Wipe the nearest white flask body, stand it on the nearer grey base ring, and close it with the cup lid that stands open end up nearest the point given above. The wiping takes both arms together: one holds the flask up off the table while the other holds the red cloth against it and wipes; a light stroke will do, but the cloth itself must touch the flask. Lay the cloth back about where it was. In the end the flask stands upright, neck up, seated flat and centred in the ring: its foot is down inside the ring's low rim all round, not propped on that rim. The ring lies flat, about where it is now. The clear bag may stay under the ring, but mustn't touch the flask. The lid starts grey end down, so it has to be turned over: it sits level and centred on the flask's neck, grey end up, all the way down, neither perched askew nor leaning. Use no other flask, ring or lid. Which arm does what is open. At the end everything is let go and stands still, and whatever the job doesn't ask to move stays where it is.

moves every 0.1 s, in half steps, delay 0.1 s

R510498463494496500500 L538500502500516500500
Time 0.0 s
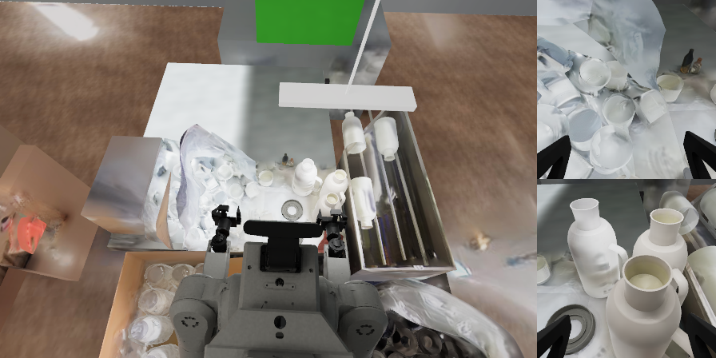C561 R573804374505537593600501494090e559793215 L453805381509536593600499491089e445794222

R520494429488492501500 L572500502500532500500
R532504390482490497500 L606498505502548500500
R536518372478488495500 L609498508502554502500
R536558388466486498482e554438417 L615496510504556504500
R543594404456488498482e561454449 L619494512504556504500
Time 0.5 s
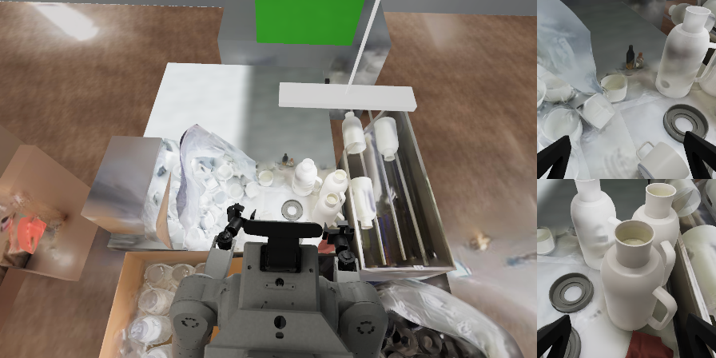C561 R579805355499548588600500502085e567785202 L478806380542536583590497456089e434795229

R543616444456492496473 L621494514504556502500
R535628478460494498483 L611494516504552502500
R518570503480498499492 L563494517504532502500
R516554507484498499488 L567492517504526502500
R516566503480498499487 L598500507502530502500
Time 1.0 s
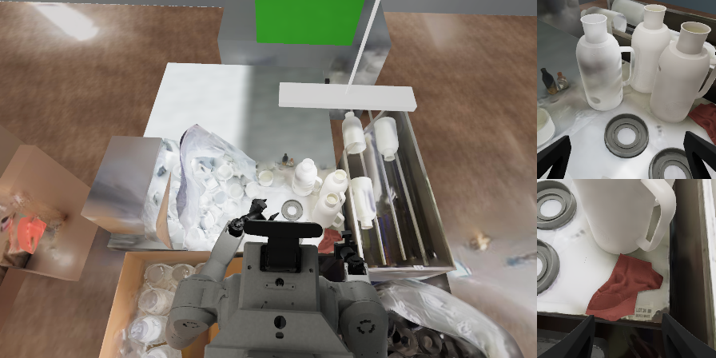C561 R588831344496574567600498508049e580781199 L506805380574535558562499422089e424799250

R512552499484498501494 L632498501502526500500
R508518504 L625488510504510500500
R498492508 L629488507502506498500
R498494506 L634494499500508498500
R498496506 L627504514500506500500
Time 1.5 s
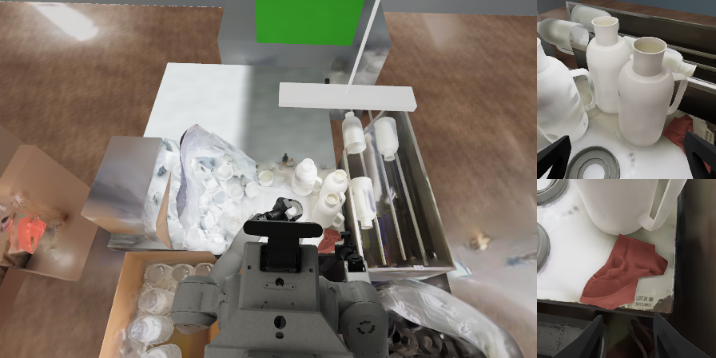C561 R590840342495580559600500509039e583783202 L538806378583534545548500412089e435802263

R498496506 L622504528
R498496504 L604508537500502498500
R500498504 L590510539
L547506528
Re510496499 L513500515
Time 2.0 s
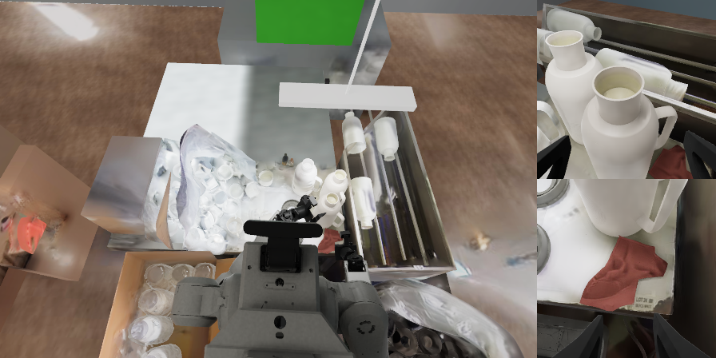C561 R589839342495580560600500509039e583783202 L565809383585534541544499410089e453804273

Re510496497 L494498506
L492502506
L492502506
L492500506
L494500504
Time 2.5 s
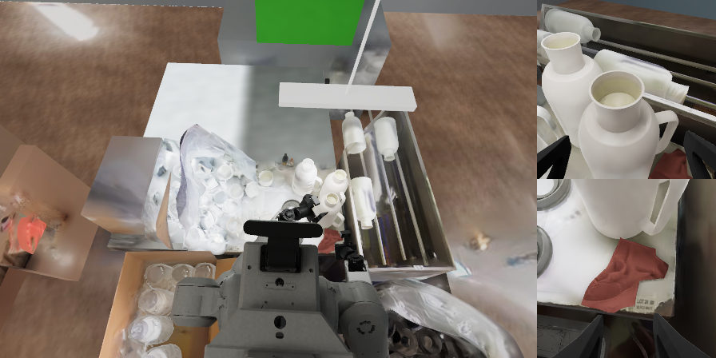C561 R589839343494580560600501509039e583783203 L566809383585534541544499410089e455804275

hold
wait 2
L521508515
L541518528
L562528541
L578520544
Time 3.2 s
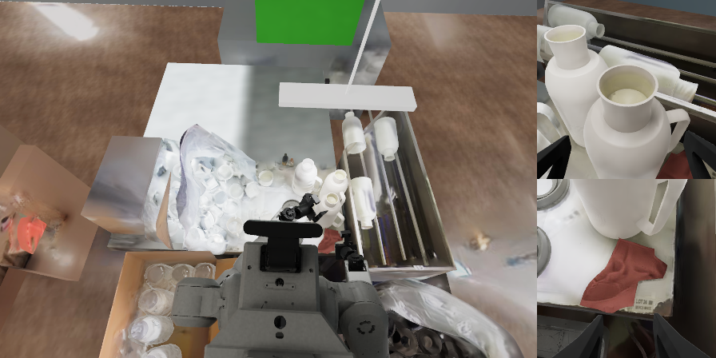C561 R590839343494580560600500509039e584783203 L569813388583535543546500411089e458803278

L574514536500502500487
L560512529500502500487e531488551
L533504514500500500460e508492534
L510500507500500500460
L496506504500500500460
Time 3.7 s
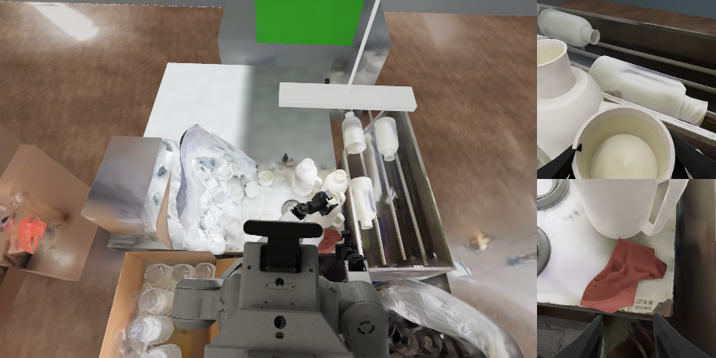C561 R590839343494580560600500509039e584783203 L583815394584534542545500410058e467801288

L498504500500500500460
L500502500500500500460
L500502500500500500460
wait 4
L500470500
L500438500
